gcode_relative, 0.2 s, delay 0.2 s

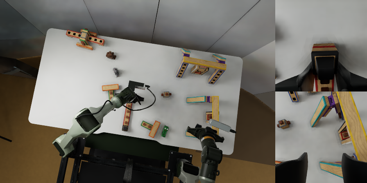R 217 -335 242, 45 -5 -89, -12 -99 -1, 45. L 304 38 14, 0 0 -100, 1 -100 0, 31. Camera 210 -23 1295, 11 2 -99, 18 -98 0

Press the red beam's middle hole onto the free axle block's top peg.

T1 G91 G1 X13.9 Y19.6 Z-6.4 A1.1 B-1.8 C4.6 S46.4
T2 G91 G1 X2.3 Y-0.5 Z11.0 A-0.4 B-0.1 C0.8 S0.0
